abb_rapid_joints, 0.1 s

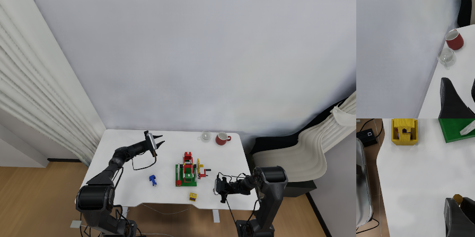R joints 2 114 -22 -71 -29 -3, 220 -194 94, 16 46 -87, 97 -23 5, 9. L joints 3 93 -53 81 -52 -21, 406 143 382, 58 -77 -27, -75 -38 -54, 24. Camera -63 62 1103, 66 -1 -75, 1 -100 2
T_ROB_R: MoveAbsJ [2.2,113.9,-21.9,-70.5,-29.1,-2.7], vmax, fine, tool0;
T_ROB_R: g_MoveTo 8.5;
T_ROB_L: MoveAbsJ [3.0,93.1,-53.0,80.8,-51.7,-20.7], vmax, fine, tool0;
T_ROB_L: g_MoveTo 24.3;

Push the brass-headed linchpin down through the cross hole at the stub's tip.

T_ROB_R: MoveAbsJ [-1.3,114.8,-26.8,-77.6,-41.2,5.7], vmax, fine, tool0;
T_ROB_R: g_MoveTo 0.0;
T_ROB_L: g_MoveTo 24.6;
